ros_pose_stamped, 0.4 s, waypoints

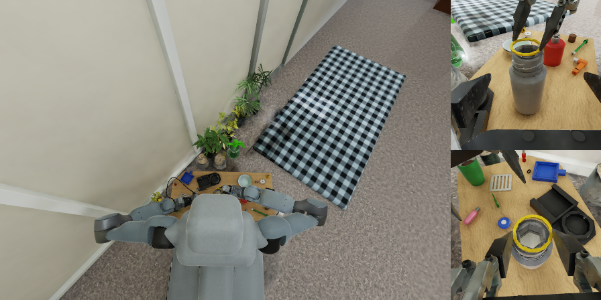R 281 9 241, 18 68 -71, 97 -25 0, 48. L 249 77 236, 32 -88 -34, -94 -34 0, 101. Camera -4 -20 1557, 42 -1 -91, 2 -100 2
right_pose: {position: {x: 0.2814, y: 0.0094, z: 0.2411}, orientation: {x: -0.732, y: -0.565, z: -0.302, w: 0.233}}
right_gripper: {position: 0.0481}
left_pose: {position: {x: 0.2486, y: 0.0767, z: 0.2360}, orientation: {x: 0.671, y: -0.469, z: 0.469, w: 0.331}}
left_gripper: {position: 0.1014}

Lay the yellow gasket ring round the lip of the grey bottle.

right_pose: {position: {x: 0.2783, y: 0.0092, z: 0.2379}, orientation: {x: -0.732, y: -0.566, z: -0.301, w: 0.233}}
right_gripper: {position: 0.0450}
left_pose: {position: {x: 0.2486, y: 0.0768, z: 0.2357}, orientation: {x: 0.671, y: -0.470, z: 0.469, w: 0.331}}
